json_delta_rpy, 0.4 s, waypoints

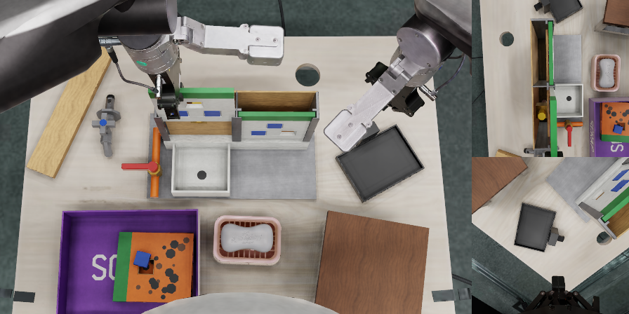R 444 -229 252, 0 1 -100, 72 69 1, 0. L 448 83 292, 1 -9 -100, -100 1 -1, 8. Camera 145 -1 1092, 25 0 -97, -1 -100 0

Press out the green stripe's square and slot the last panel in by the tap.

{"right": {"position": {"x": -0.1, "y": 0.0, "z": -0.1}, "rotation": {"roll": 0.0, "pitch": 0.1, "yaw": -0.1}}, "left": {"position": {"x": 0.2, "y": -1.0, "z": -57.4}, "rotation": {"roll": 0.6, "pitch": 0.0, "yaw": 0.1}, "grip": 0.00}}
